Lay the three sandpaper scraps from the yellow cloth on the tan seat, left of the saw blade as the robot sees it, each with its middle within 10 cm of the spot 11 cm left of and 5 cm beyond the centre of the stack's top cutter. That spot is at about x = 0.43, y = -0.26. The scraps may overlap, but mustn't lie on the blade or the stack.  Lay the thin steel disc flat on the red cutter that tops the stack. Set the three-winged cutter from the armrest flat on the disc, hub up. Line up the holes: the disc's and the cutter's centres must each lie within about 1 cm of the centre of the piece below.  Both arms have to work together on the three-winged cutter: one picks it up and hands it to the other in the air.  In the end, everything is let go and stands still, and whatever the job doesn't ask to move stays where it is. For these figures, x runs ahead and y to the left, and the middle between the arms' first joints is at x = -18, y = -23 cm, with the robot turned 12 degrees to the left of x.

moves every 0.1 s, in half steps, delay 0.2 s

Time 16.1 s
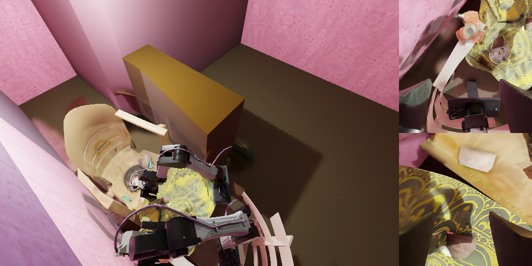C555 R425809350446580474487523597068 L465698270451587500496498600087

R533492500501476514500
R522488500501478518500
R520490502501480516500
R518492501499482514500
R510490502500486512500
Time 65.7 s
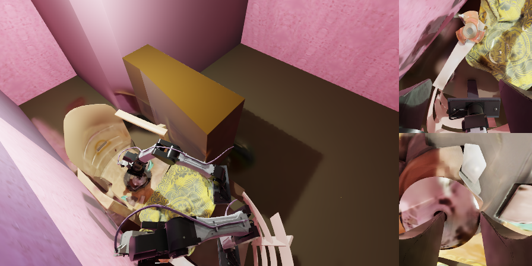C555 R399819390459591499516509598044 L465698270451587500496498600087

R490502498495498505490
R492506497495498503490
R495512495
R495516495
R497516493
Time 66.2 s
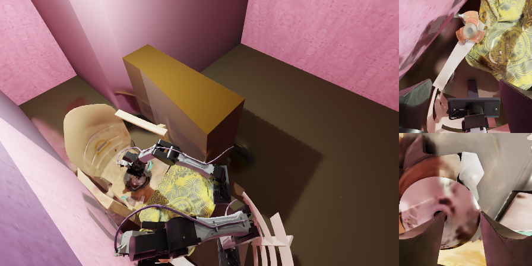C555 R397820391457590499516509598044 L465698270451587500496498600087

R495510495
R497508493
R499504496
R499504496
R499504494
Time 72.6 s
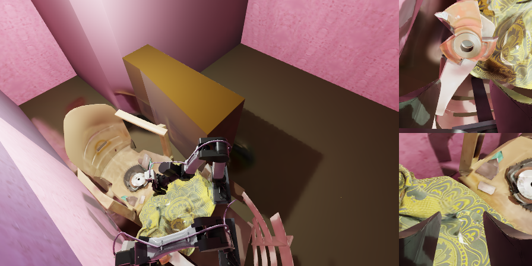C555 R438766343416547471471508595052 L453757271485598513511488599063

R514436478500504522500 L502542513504508491500
R513444482498504520500 L502536513503508492500
R513444482498504520500 L502534513505508493500
R508444487499504518500 L504532513505508493500
R504448489499506516500 L504528513505508493500
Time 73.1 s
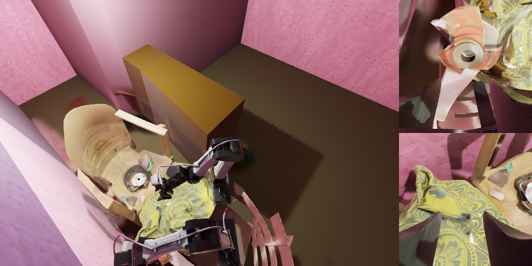C555 R445759335414539466465504593052 L452764272490598515513487598063

R503454492499506514500 L502524513503506494500
R503460496497506514500 L502522513503506494500
R502462498498506512500 L500522510503506496500
R503462496498506512500 L500522510503506496500
R503460494497506514500 L502520511503506496500
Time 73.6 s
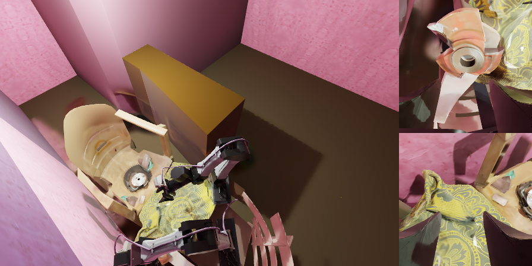C555 R448755332413534464462502593052 L452767272492598516514486598063

R500464498498506512500 L504518511503506494500
R498468502498508510500 L504516511503504494500
R493468505498508510500 L504514511503504496500
R493470505496508509500 L502512511503504496500
R493470505496508509500 L502510511
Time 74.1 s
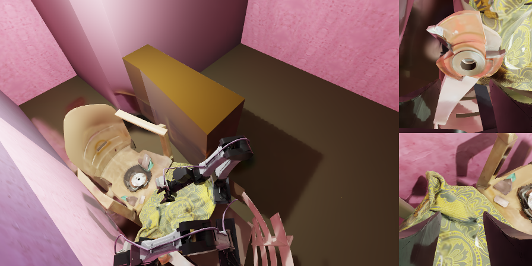C555 R449753330413533463461501592052 L452769272493599516515485598063

R493470505497508508500 L502510509
R493474505499506508500 L501506504
R493484503499504504500
R494488501
R496490499
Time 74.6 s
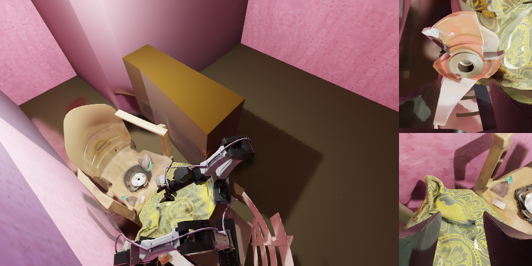C555 R449751331411530466464501593052 L452770273495598517516484597063

R496490497
R494490497
R494492497
R494492497
R496494497
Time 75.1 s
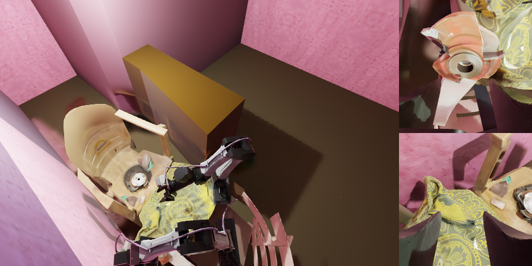C555 R449751331411530466465501594052 L452770273495598517516484597063

R498496500
hold
hold
L500514502503500496500
L499524504503500492500
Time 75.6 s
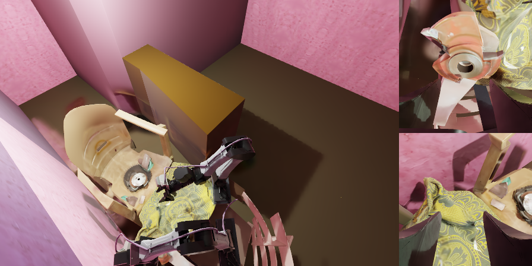C555 R448750331411529466465501594052 L452770273495598517516484597063

L499530506504500489500
L495522505503502492500
L489512504503502496500
L484498501
L484492499
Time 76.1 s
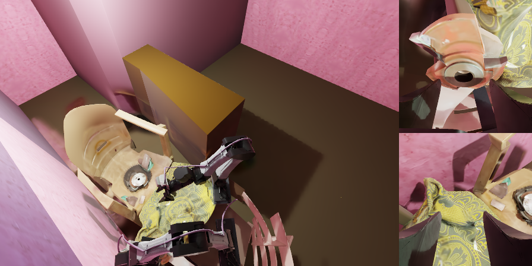C555 R448750331411529466465501594052 L454776274503598519515480597063

L486490499
L486488499
L486488499
L488494500500500502500
L489504502500500498500
L495512503
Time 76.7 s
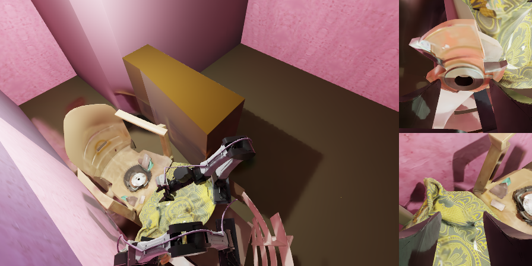C555 R448750331411529466465501594052 L453777274502598520516480597063

L499514504501500494500
L502510502
L502510502
L504508503
L504508503
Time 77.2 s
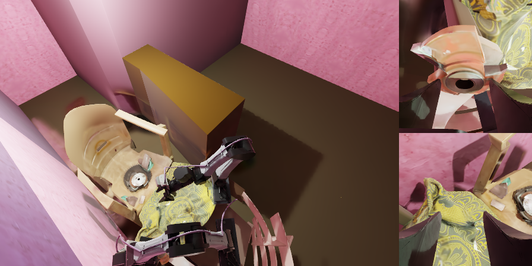C555 R448750331411529466465501594052 L452777274504598520516479597063

L504510503
L504508503
L504508503
L504508503
L504508503500500498460
L504508503500500498460
L504510503500500498472
L504510503501500496472
L504510503501500496472
